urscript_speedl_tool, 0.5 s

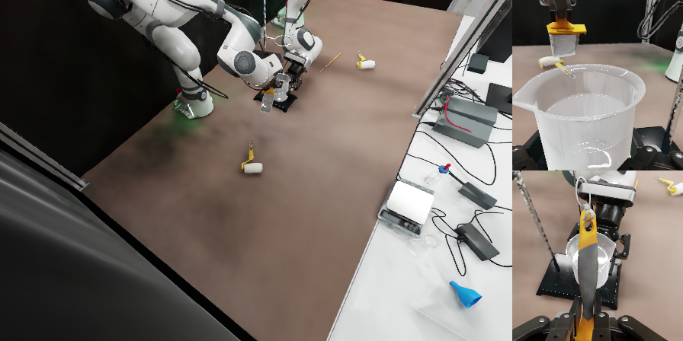R 34 673 897, 27 73 63, 92 0 -40, 17. L 78 798 1016, -62 29 -72, -76 0 65, 88. Camera 868, -5 84 54, 100 6 0

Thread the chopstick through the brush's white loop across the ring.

speedl(in_tool([0.094, -0.001, 0.021, 0.00, 0.18, -0.01]), a=5) # right
rq_move(254) # right
speedl(in_tool([-0.005, -0.004, -0.130, 0.00, -0.11, -0.01]), a=5) # left
rq_move(0) # left
